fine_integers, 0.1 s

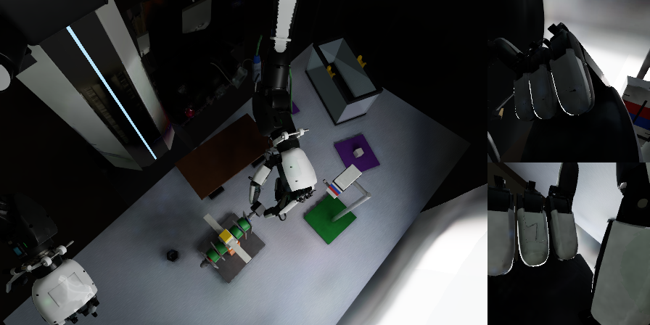R 326 -344 129, 0 10 -99, -100 4 1, 46, tips 39 103 69, 40 33 75, 23 74 8, 39 72 -5, 53 72 -17. L 447 82 174, 8 -99 -11, 100 8 2, 26, tips 30 -98 71, 31 -46 74, 19 -74 9, 32 -73 -5, 47 -73 -20. Camera 541 -50 857, -27 23 -93, 65 76 0
32575,-34403,12865,-21243,22175,1142,4566,3883,10267,6880,3972,3286,7496,2340,7380,824,3864,7181,-490,5280,7242,-1674,44658,8197,17425,12392,13155,-10826,2648,3043,-9850,7123,3096,-4603,7383,1946,-7380,883,3201,-7283,-478,4733,-7271,-1992

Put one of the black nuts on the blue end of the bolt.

32574,-34376,12851,-21236,22164,1169,5028,3891,10184,6869,3974,3327,7487,2339,7380,824,3864,7181,-490,5280,7242,-1674,44824,7656,17375,11876,13908,-11489,57,3042,-9854,7124,3096,-4599,7385,1943,-7380,880,3205,-7283,-474,4733,-7271,-1992
